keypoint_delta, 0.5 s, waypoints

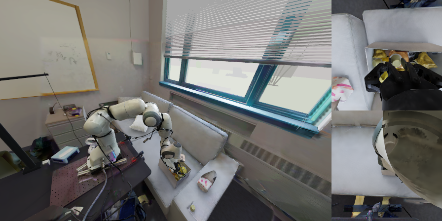R 141 960 603, 0 100 -1, -60 1 80, 37. Camera 1075, 3 45 89, 100 -6 0

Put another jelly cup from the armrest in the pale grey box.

R500497501484501521514500483
